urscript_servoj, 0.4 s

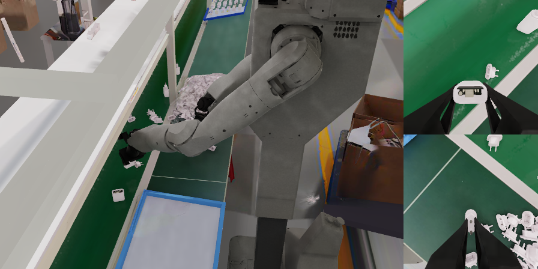R joints 2 -56 43 98 -38 -32 5, 405 -278 75, 36 30 -88, 63 -78 0, 12. L joints 48 7 -85 -46 59 31 -1, 661 -116 72, 37 -35 -86, -70 -72 -1, 49. Torso joints -115. Base. Head 0 60. Camera 136 1456 1328, 10 -82 -56, -99 -12 0
servoj([0.0307, -0.9796, 0.7502, 1.7073, -0.6603, -0.5509, 0.0807]) # right
rq_move(220) # right
servoj([0.8403, 0.1238, -1.4916, -0.7970, 1.0276, 0.5446, -0.0204]) # left
rq_move(117) # left
set_torso([-0.115])
set_base([0.000, 0.000, 0.0000])
set_head([0.0000, 1.0483])

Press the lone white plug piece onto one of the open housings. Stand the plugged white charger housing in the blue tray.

rq_move(255) # right
servoj([0.8357, 0.1797, -1.4834, -0.9206, 1.0410, 0.5670, -0.0611]) # left
rq_move(160) # left
set_base([0.000, 0.000, -0.0009])
